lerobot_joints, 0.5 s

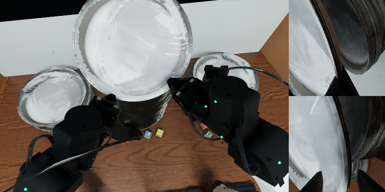R joints 31 78 121 -67 3 74, 288 -83 503, 81 41 -41, -21 -45 -87, 37. L joints -42 77 116 -66 -21 100, 278 86 490, 87 -27 -41, -26 46 -85, 4. Camera 54 11 912, 46 -3 -89, -10 -99 -2
{"right_j1.pos": 31.3, "right_j2.pos": 78.2, "right_j3.pos": 121.4, "right_j4.pos": -66.5, "right_j5.pos": 3.1, "right_j6.pos": 74.3, "right_grip.pos": 41, "left_j1.pos": -42.3, "left_j2.pos": 76.5, "left_j3.pos": 116.0, "left_j4.pos": -65.7, "left_j5.pos": -21.0, "left_j6.pos": 100.3, "left_grip.pos": 5}

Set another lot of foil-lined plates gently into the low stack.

{"right_j1.pos": 30.3, "right_j2.pos": 79.1, "right_j3.pos": 119.8, "right_j4.pos": -65.3, "right_j5.pos": 2.6, "right_j6.pos": 74.2, "right_grip.pos": 41, "left_j1.pos": -42.3, "left_j2.pos": 76.5, "left_j3.pos": 116.0, "left_j4.pos": -65.7, "left_j5.pos": -21.0, "left_j6.pos": 100.5, "left_grip.pos": 0}
